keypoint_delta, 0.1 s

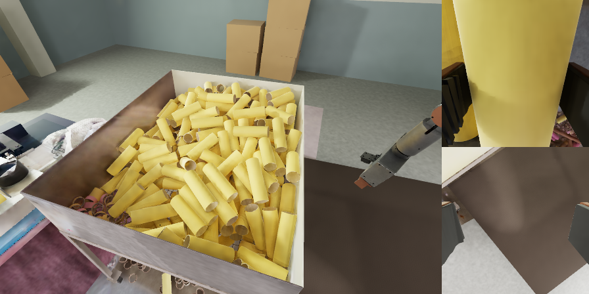R 453 502 433, 0 96 28, 78 -18 60, 72. L -786 571 351, -23 97 9, 89 24 -39, 55. Base. Camera 626, -1 66 75, 100 1 0

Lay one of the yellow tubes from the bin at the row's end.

R500500500500500500500500500 L500513500489498504508502496
